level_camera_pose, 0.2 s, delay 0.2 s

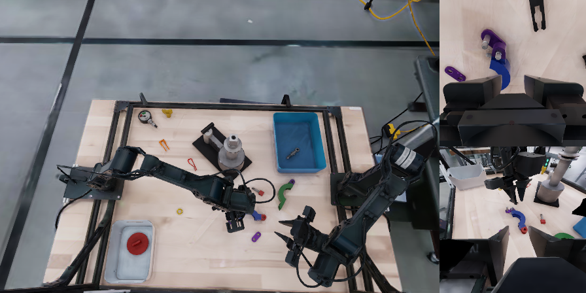R 202 906 126, -72 58 38, 46 -2 89, 32. L 64 966 209, 35 94 5, -20 2 98, 28. Camera 1031, 1 91 42, 100 -1 0
R550726282428558538546498589032 L516742302535594505480502598028

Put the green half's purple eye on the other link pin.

R550727282428558538545498589033 L513742303535594506479502598027
